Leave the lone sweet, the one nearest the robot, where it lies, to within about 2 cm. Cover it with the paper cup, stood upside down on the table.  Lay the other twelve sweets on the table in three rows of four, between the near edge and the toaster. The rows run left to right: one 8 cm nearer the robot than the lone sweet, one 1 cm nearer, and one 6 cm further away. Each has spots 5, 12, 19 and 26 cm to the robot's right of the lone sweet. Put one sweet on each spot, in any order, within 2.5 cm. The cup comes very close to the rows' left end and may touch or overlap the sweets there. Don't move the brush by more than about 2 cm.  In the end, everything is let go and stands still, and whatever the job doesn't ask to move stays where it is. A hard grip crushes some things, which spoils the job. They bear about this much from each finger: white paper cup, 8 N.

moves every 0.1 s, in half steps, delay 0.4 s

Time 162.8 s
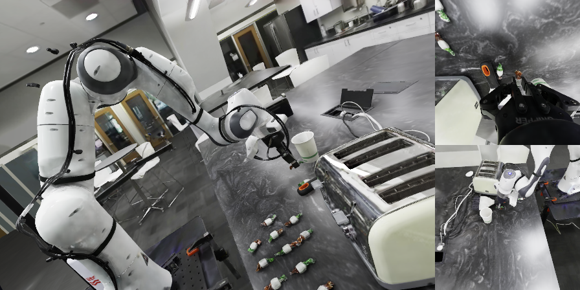C518 R526614431522597497510501600021e437474392

R467478417502492498490
R464480407502492498490
R467480425500492500490
R466480423500492500490
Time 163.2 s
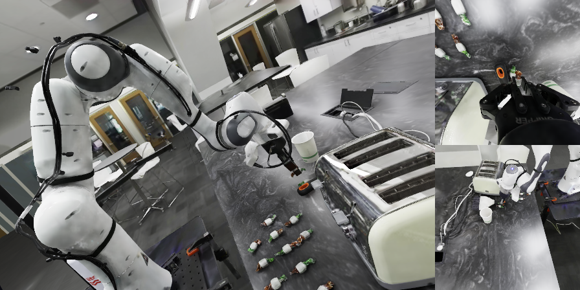C518 R524614420522598497509501600021e437471387

R464480423502490498490
R463480414502490498490
R466482433502492498490
R465480431502492500490
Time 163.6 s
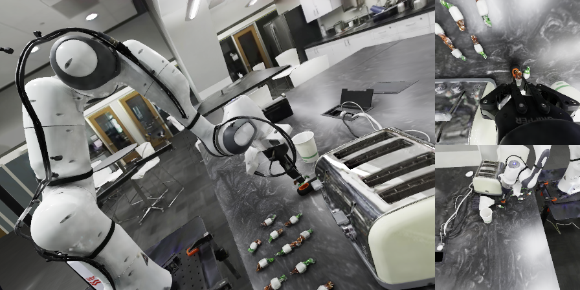C518 R522614408522598497508501600021e436468382

R465480431502490500490
R462480418502490498490
R468480437502492498490
R466480433502492498490
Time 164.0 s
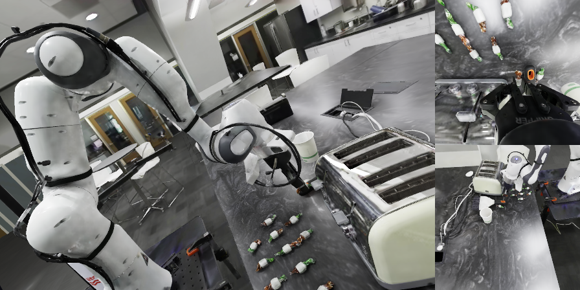C518 R520614396522598497507501600021e436466377

R465480431502492498490
R464480421502490498490
R468480439502492498490
R468482435502492498490
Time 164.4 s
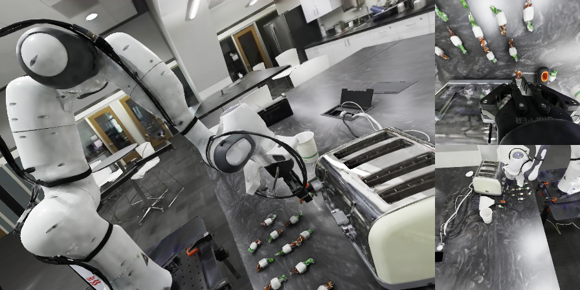C518 R518614384522598497507501600021e436464371

R466482433500490498490
R466484423500490498490
R470484440500492498490
R472494440503492496490
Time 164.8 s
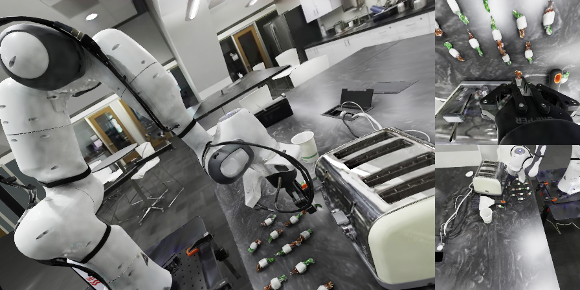C518 R516614373521598498506501600021e436463365

R471504442503490496490
R470512440501490496490
R476510454500492498490
R482522471500492498490
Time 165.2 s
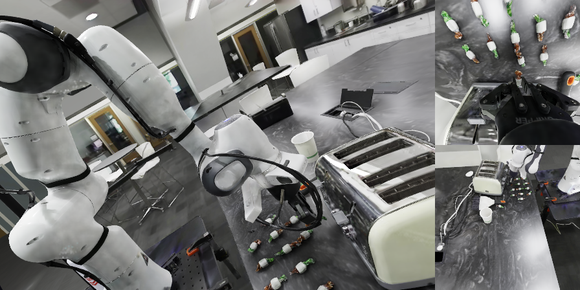C518 R514615362521598498505501600021e436462358

R485530488502492498490
R489534494502492498490
R491536495502492498490
R494528497500492498490
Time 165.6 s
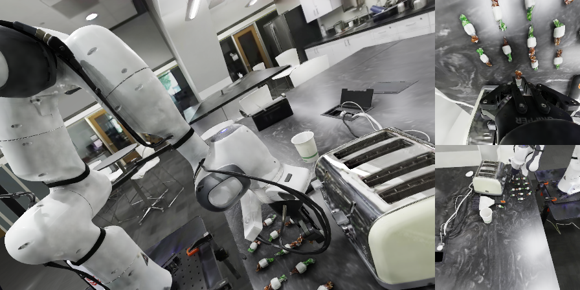C518 R511616352521598498504501600021e437463353

R500522500501494496490
R502518500501494496490
R502516500501494496490
R502518498498494498490
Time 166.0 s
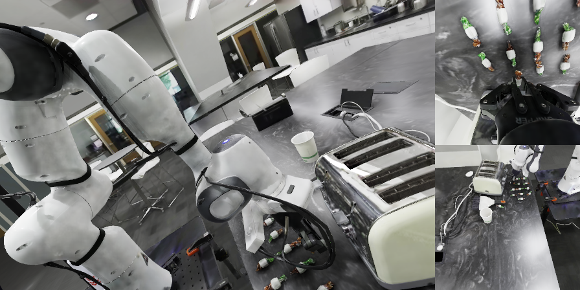C518 R510621350521598499503500600021e440465351

R502518498498494498490
R502514498498494498490
R502508500498494498490
R502502502498494498490
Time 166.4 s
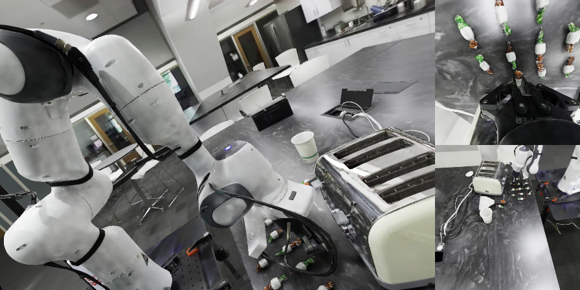C518 R509625350521598500503500600021e443468351

R502498502499494496490
R502498502498494498490
R500498502498494498490
R500498502498494498490
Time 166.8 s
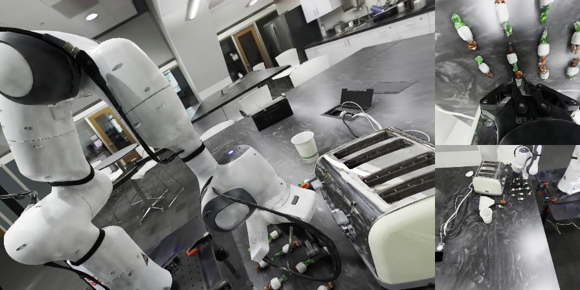C518 R509627350521598500503500600021e445469351

R500498502498494498490
R500498502498494498490
R500498502498494498490
R500498502498494498490
R500498502498494498490
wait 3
